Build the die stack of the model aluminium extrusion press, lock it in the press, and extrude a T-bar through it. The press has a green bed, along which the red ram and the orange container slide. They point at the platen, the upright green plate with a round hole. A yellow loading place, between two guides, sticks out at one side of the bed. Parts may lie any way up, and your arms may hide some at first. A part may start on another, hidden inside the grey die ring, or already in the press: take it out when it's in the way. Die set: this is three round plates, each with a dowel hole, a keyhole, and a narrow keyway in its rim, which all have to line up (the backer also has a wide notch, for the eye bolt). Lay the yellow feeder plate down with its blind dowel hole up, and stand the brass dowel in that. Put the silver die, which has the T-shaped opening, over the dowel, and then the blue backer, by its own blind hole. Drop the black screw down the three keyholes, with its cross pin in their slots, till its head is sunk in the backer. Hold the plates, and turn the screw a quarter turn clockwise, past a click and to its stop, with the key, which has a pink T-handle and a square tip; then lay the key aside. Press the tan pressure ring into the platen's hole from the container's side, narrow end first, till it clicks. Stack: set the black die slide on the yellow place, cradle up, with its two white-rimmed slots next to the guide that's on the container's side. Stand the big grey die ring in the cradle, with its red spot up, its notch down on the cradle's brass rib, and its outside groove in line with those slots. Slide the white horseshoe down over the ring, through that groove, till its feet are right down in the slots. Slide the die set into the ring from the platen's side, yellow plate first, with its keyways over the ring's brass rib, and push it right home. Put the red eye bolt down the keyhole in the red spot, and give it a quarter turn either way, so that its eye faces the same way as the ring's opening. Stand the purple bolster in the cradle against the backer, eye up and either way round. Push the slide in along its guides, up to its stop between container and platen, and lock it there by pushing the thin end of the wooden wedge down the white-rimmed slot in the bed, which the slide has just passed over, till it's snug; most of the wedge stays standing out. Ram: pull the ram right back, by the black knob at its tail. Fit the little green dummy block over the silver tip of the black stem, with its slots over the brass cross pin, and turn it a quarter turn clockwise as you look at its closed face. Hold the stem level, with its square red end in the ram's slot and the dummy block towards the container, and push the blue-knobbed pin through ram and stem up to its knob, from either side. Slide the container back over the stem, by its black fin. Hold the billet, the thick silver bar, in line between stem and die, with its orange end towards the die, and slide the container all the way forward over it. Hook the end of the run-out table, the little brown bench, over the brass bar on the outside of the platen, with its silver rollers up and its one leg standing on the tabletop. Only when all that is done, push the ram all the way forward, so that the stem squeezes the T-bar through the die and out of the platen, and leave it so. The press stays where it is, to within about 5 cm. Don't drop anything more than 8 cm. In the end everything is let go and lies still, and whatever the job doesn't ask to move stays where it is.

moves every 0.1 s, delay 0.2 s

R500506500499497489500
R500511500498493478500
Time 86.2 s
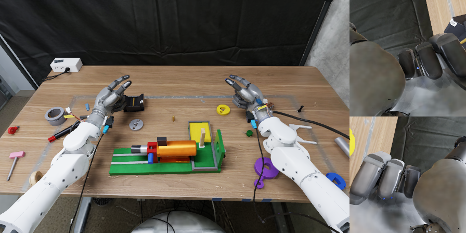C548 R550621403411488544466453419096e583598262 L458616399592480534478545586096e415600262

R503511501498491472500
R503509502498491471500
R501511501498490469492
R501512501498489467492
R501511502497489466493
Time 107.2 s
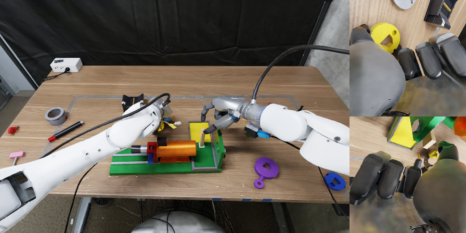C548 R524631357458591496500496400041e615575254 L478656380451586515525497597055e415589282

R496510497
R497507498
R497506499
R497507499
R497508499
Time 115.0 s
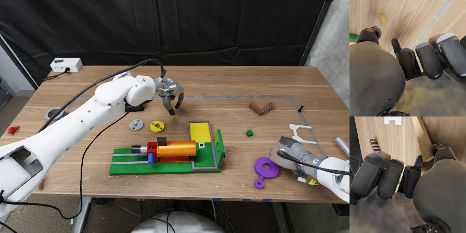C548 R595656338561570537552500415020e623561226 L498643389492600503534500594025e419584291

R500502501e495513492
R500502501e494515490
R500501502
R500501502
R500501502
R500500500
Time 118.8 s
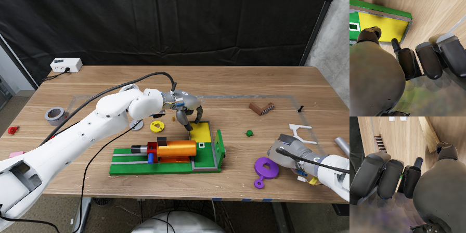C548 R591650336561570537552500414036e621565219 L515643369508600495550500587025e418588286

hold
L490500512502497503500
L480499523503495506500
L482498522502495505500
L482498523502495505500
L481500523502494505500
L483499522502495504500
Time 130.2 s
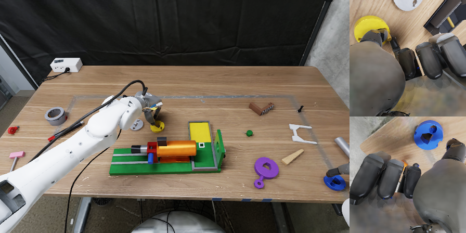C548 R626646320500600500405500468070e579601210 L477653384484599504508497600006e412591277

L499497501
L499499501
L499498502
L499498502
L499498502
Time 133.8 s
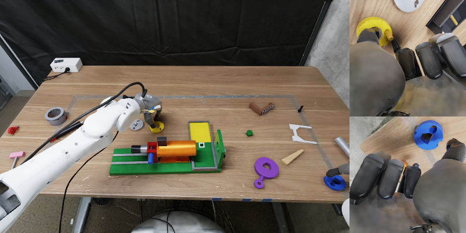C548 R626646320500600500405500468070e579601210 L477654383484599506514497599022e410591277

L500498501
L500490500
L501481500
L498477502500495501506
L495478503499491503506
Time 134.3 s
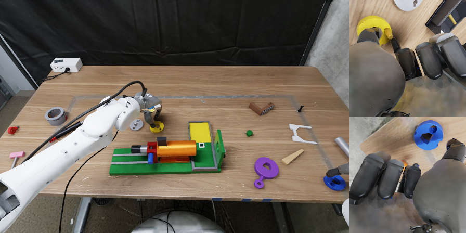C548 R626646320500600500405500468070e579601210 L477652383484599506513497599022e411591277

L492489504498483506519
L488498506497476509517
L490505504496474509528
L490505505496474509522
L490504506496475509518
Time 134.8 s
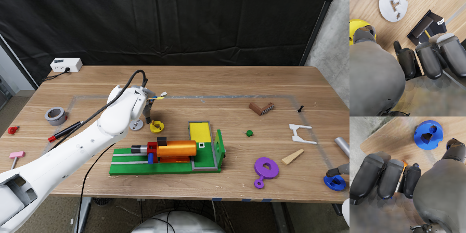C548 R626646320500600500405500468070e579601210 L469647385471596495483500599048e418591281

L490504506497476509510
L497501505498487505505
L503499503499497501500
L501499501
hold
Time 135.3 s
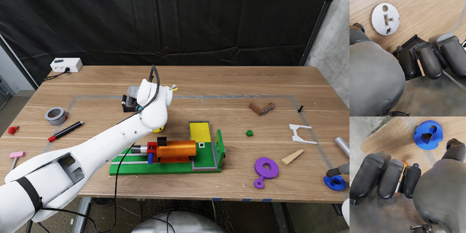C548 R626646320500600500405500468070e579601210 L464649387464591479450500587071e437589291

hold
R501510498 L494506496500499500500
R502518496501501500500 L488510493
R501520493 L487511492500498500500
R500517494 L490509494
R500514496 L493507496
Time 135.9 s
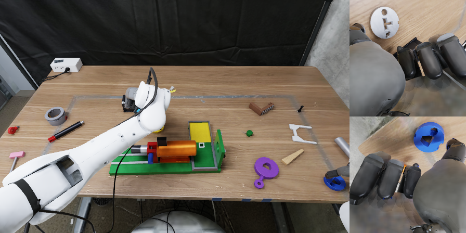C548 R626649319500600501405500469070e578602209 L461651385464591479449500586071e436590290

R500512496499501500500 L493506497
R500510496 L494505497
R500507498 L496503498
R500506499 L497503498
R500507498 L496504498
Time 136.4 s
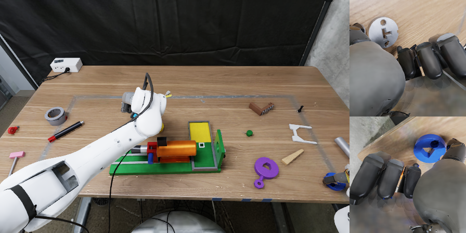C548 R627654318500600501405500470070e575602208 L458654384464591478449500586071e434591287

R499509498 L495505498
R499508497 L495504498
R499505498500500500475 L497502499500500500474
R500502499500500500475 L498501500500500500474
R499502499499500500490 L499500500500500500490
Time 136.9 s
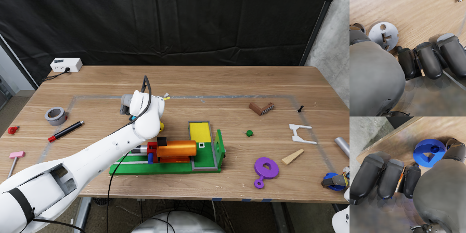C548 R627657317500600501404500470064e574602207 L457656383464591478449500586065e433592286

R499502499499500500495 L499500500500500500495
R499502500500500500495 L499500500500500500495
R500502500500500500495 L499500500500500500495
R499502499500500500505 L499500500500500500505
R499502499
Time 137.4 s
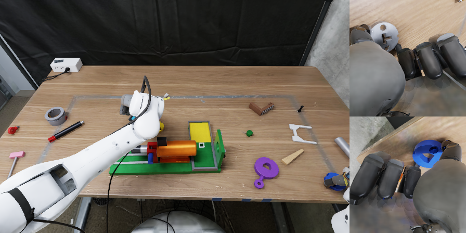C548 R627657317500600501404501470055e574602207 L457656383464591478449500586055e433592286

hold
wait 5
R499494499 L500492500
R499487499 L500484500
R498475502500499500500 L502477502501505500500
R498466504501498500500 L504475503501510500500
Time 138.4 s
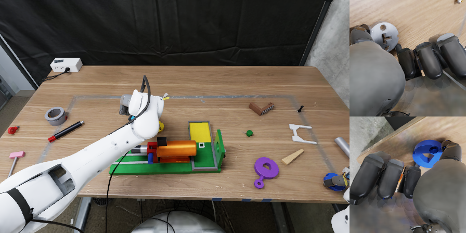C548 R626657317499600501404500471055e574602207 L457654382464591478448501586055e431592286

R487463510503495503500 L506481502501519500500
R476464514503492506500 L508487501501527500500
R464467519504488509500 L508491499501532501500
R459467523506487510500 L508492499501533501500
R456469524506487511500 L507492500501534501500
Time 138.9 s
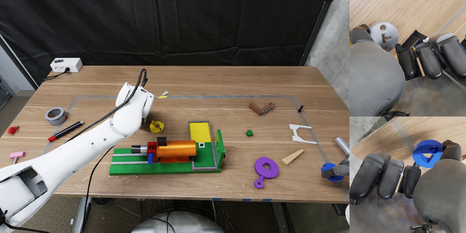C548 R617643320490599502408491462055e578601207 L462646383460591491479501598055e418589284

R454472525506486511500 L506493501501534502500
R454474526506485511500e510500512 L505493502501534502500
R453476525506486512500e511500514 L506493503501535501500
R454478525506486511500 L505495505501534501500
R453480526507486511500 L504497505501534502500
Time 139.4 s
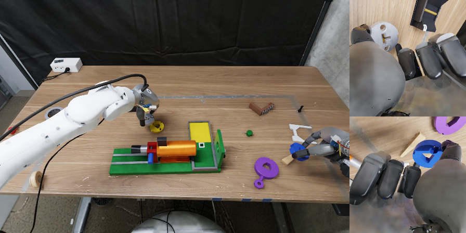C548 R591632332466594506424476439055e581601211 L470644381463591517542500591055e401580282

R451483527506485512500 L506498505501534501500
R450485527506485513500e502504524 L507498506501533501500
R449486527506486514500e502504525 L509498507500530501500
R450489527506486513500 L512498506500528501500
R449491527506485512500 L511498506500525500500
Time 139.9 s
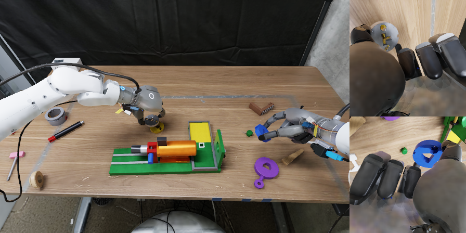C548 R565624344443582503450468419055e582603221 L474645381480591537588499548055e402568293

R448492527506485513500 L511499505500523500500
R448494528505485514500 L507499505501513501500
R448496528505486514500 L504497504501504501500
R448497528506486513500 L501498503
R446499527505485513500e492497543 L500500502
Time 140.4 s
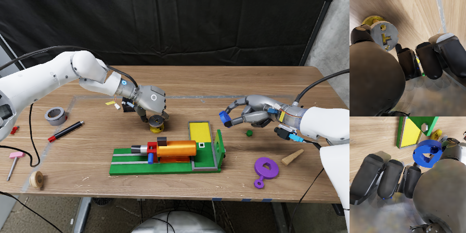C548 R538620356425566492482468407055e579605236 L478645382494591542599499514055e413559306

R450504526505486513500e492494545 L501499502
R455508525505487511500 L502499501
R464515521503490509500
R468518518502492507500
R482512512501496504500
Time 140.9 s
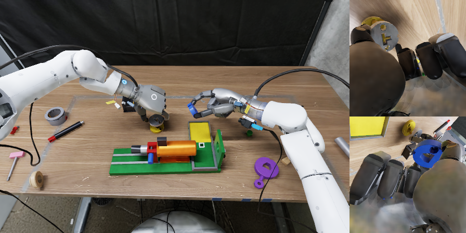C548 R514623368416549478511476403055e574604255 L478645382494591542599500514055e414559306

R493502506
R500497503
R500498501
hold
hold
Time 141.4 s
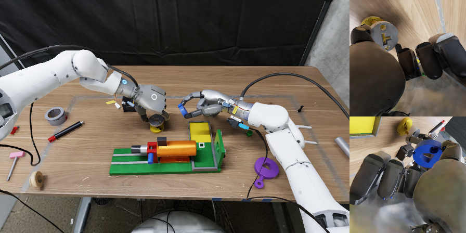C548 R508627371415545474517478404055e571602264 L479645382494591542599500514055e414559306

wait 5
L499502499500499499500
L498504498500497499500
L496505498
L496503498
L498501500
L498501500
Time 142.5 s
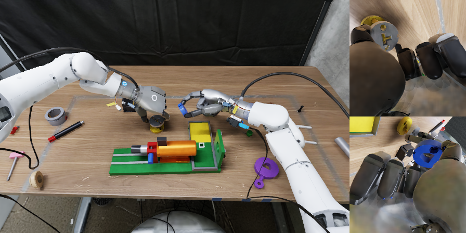C548 R508626371415545474517478404055e571601264 L479646382494591542599499516055e413560305

L498501500
L498501500
L498501500
L498501500
L498501500
hold
L499503500
L499505500
L500505500
